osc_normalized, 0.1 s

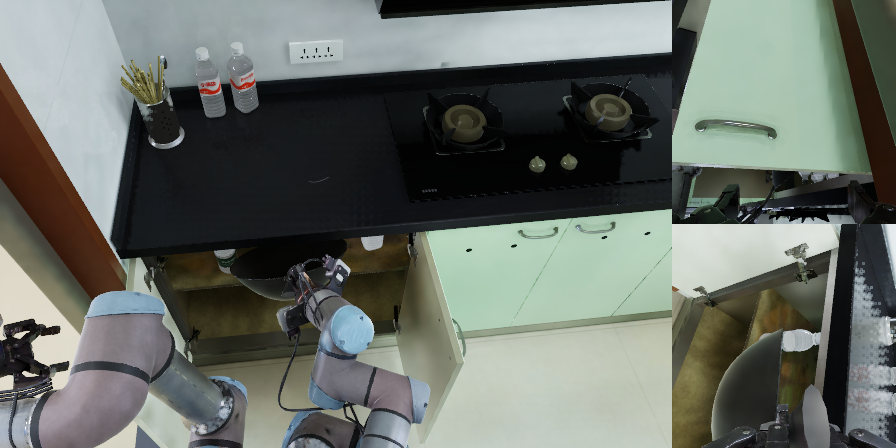R 376 -21 6, 73 35 -59, 57 17 81, 16. L 275 469 0, 33 -82 -47, 93 37 0, 87. Camera -262 -51 1083, 59 -7 -80, -11 -99 0

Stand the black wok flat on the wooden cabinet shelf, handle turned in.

[0.030, 0.018, -0.016, 0.006, -0.025, -0.065, 1.00, 0.000, 0.000, 0.000, 0.000, 0.000, 0.000, -1.00]
